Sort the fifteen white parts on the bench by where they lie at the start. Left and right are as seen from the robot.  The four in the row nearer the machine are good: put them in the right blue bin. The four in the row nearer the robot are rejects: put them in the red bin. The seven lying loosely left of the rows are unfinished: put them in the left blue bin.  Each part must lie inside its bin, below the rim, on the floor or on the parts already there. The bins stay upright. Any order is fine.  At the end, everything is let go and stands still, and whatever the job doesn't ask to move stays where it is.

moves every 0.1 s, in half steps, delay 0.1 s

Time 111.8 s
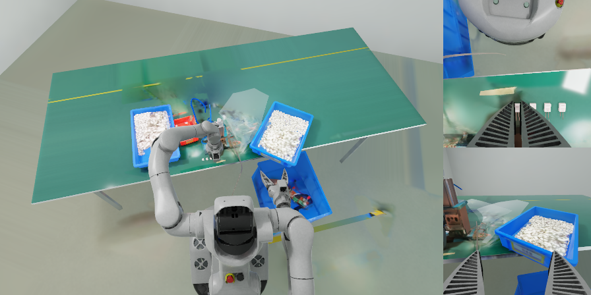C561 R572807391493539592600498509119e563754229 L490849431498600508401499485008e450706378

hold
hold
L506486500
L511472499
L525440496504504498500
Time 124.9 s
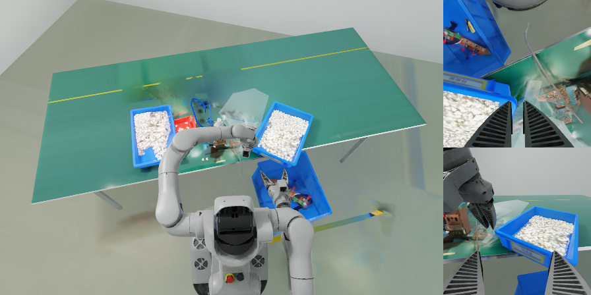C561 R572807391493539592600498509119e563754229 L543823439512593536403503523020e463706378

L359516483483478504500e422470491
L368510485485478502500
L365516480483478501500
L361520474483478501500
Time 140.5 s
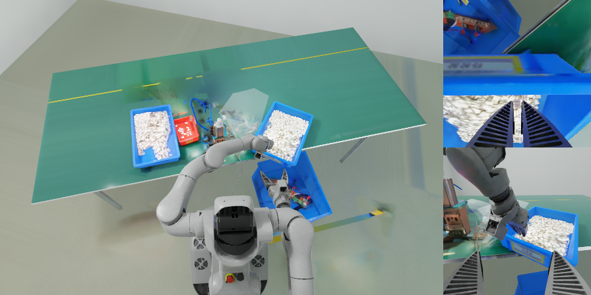C561 R572807391493539592600498509119e563754229 L575840454526582551411499546013e495724368

L494504500
hold
hold
hold
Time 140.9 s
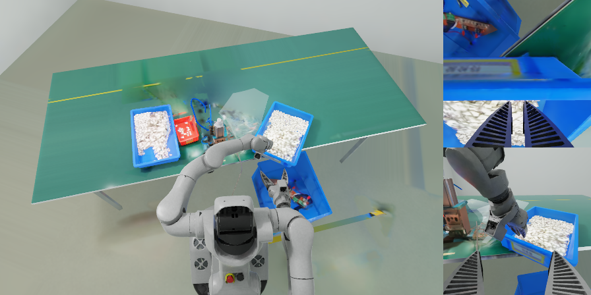C561 R572807391493539592600498509119e563754229 L574841454526582550411499546019e494725369

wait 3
L497482494
L494466489
L486424479501498499509
L479392467501498499509
L475384471503498500517
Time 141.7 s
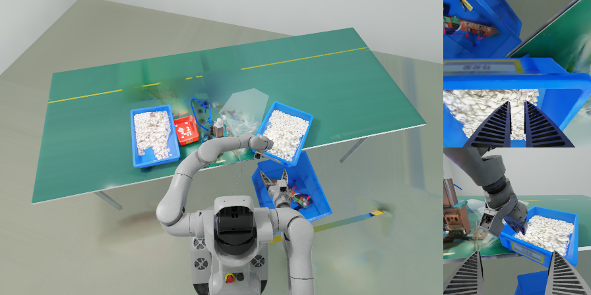C561 R572807391493539592600498509119e563754229 L573835450526583550411500546023e488719372

L475392477501498501513
L484424482500498500512e458458508
L488452489501500499507e469478504
L490486493
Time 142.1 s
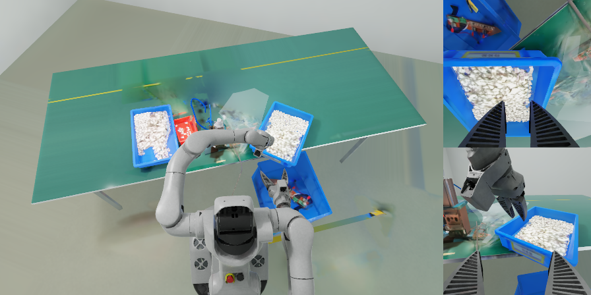C561 R572807391493539592600498509119e563754229 L570814444526582550411500546043e476705375

L493494502
hold
hold
hold
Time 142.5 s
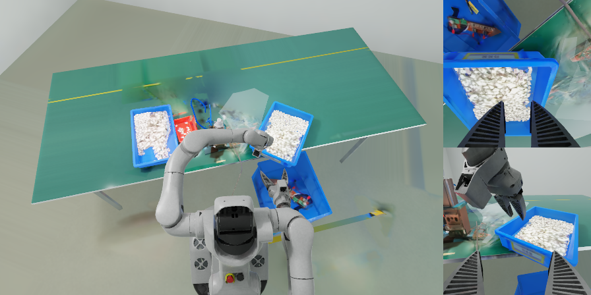C561 R572807391493539592600498509119e563754229 L569812444526582550411500546045e474704376

hold
hold
hold
hold
hold
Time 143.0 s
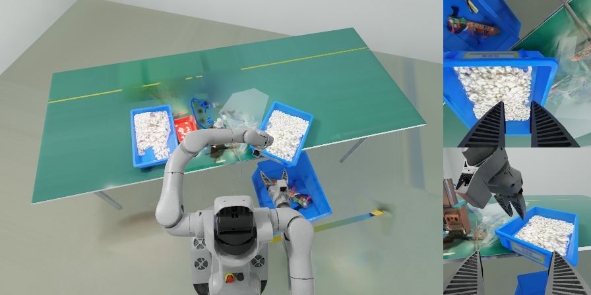C561 R572807391493539592600498509119e563754229 L569812444526582551411500546045e474704376

hold
hold
hold
hold
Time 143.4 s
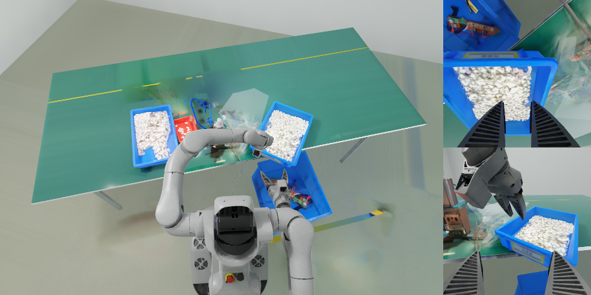C561 R572807391493539592600498509119e563754229 L568812444526582551411500546045e474704376

hold
hold
hold
hold
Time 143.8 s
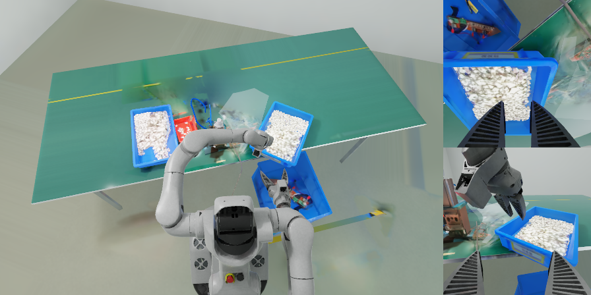C561 R572807391493539592600498509119e563754229 L568812444526582551411500546045e474704376

done
